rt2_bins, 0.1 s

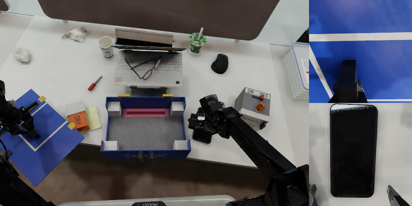R 323 -250 70, 28 -11 -95, -32 -95 2, 87. L 306 422 127, -8 -16 -98, 75 -66 5, 15. Camera 4 8 850, 49 -5 -87, -4 -100 4

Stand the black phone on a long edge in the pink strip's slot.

0 128 129 128 128 128 128 0 132 135 125 128 128 114 255
